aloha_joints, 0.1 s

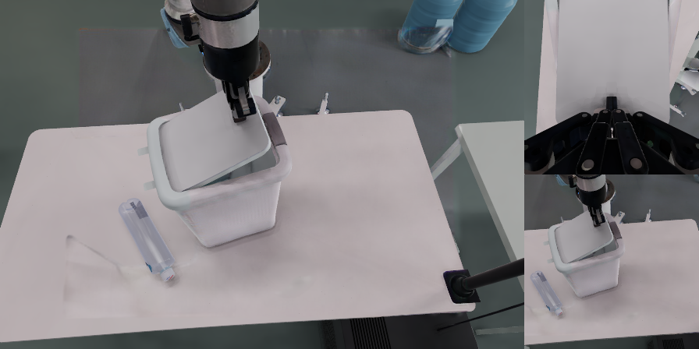R joints 133 -100 -68 -102 90 91, 494 290 409, 0 0 -100, -73 -68 -1, 0. Camera 795 474 858, -42 -20 -89, -42 91 -1
[2.330, -1.743, -1.181, -1.787, 1.572, 1.589, 0.01]

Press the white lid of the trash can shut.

[2.346, -1.731, -1.242, -1.740, 1.574, 1.606, 0.00]
